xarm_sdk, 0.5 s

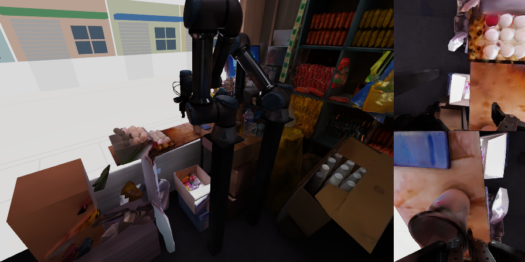R 395 139 100, 27 50 -82, -96 15 -23, 9. L 324 289 203, 0 0 -100, 100 8 0, 80. Camera -638 843 717, 73 -48 -48, -55 -83 0
right.set_servo_cartesian([394.5, 138.9, 100.1, -164.7, 31.3, -90.6])
right.set_gripper_position(91)
left.set_servo_cartesian([323.6, 288.6, 202.7, 179.9, 0.1, 94.4])
left.set_gripper_position(775)

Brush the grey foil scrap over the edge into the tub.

right.set_servo_cartesian([396.2, 138.4, 92.1, -164.8, 31.3, -90.6])
right.set_gripper_position(0)
left.set_gripper_position(849)
